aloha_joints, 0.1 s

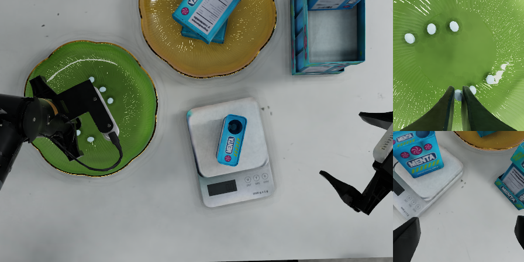R joints -20 73 -40 47 59 -98, 258 -241 158, 36 53 -77, 81 -59 -2, 99. L joints -12 104 -64 -6 52 56, 321 206 53, 1 -5 -100, -91 -42 1, 6. Camera 288 -29 805, 0 2 -100, -4 -100 -2
[-0.207, 1.819, -1.122, -0.104, 0.913, 0.973, 0.06, -0.355, 1.275, -0.700, 0.823, 1.035, -1.714, 0.99]

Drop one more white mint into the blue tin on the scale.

[-0.335, 1.727, -1.218, -0.133, 1.029, 0.797, 0.03, -0.355, 1.275, -0.700, 0.823, 1.035, -1.714, 1.00]
